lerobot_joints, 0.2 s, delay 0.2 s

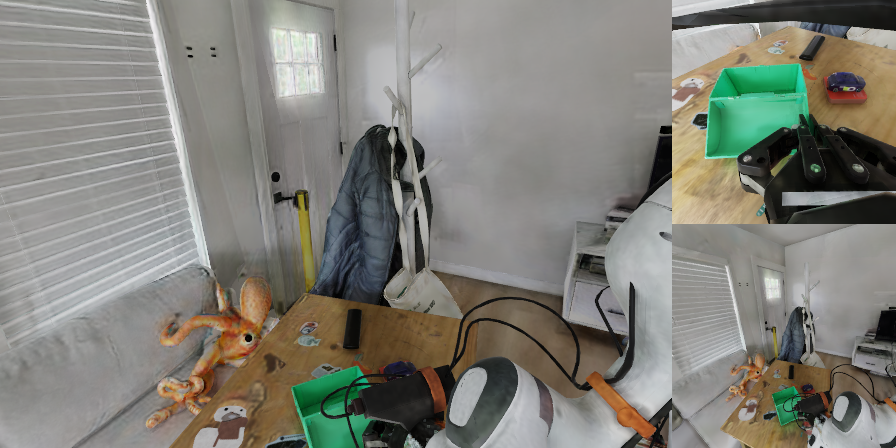R joints 7 -11 30 -151 -77 128 -41, 459 130 41, 68 -53 -50, -64 -77 -6, 8. Camera 250 569 597, 50 -79 -36, -86 -51 -6
{"j1.pos": 6.8, "j2.pos": -10.6, "j3.pos": 30.0, "j4.pos": -151.2, "j5.pos": -77.2, "j6.pos": 127.8, "j7.pos": -41.4, "grip.pos": 9}

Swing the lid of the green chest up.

{"j1.pos": 9.6, "j2.pos": -18.2, "j3.pos": 18.7, "j4.pos": -150.8, "j5.pos": -47.5, "j6.pos": 140.8, "j7.pos": -74.1, "grip.pos": 0}
